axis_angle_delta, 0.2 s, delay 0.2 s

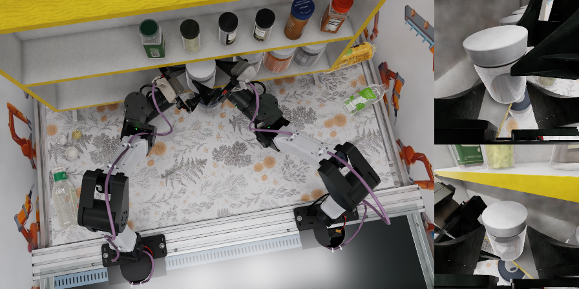R 433 -4 260, 76 61 21, 64 -76 -9, 81. L 439 27 205, 42 -91 7, -89 -42 -16, 82. Camera 36 42 1130, 22 -4 -98, -18 -98 0

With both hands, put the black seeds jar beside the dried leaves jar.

right position: 0.7 0.1 -2.1; rotation: -0.77 0.63 -0.10 2.6; gripper: 6.6
left position: 0.6 -0.1 -2.2; rotation: 0.61 0.79 0.04 3.0; gripper: 6.6
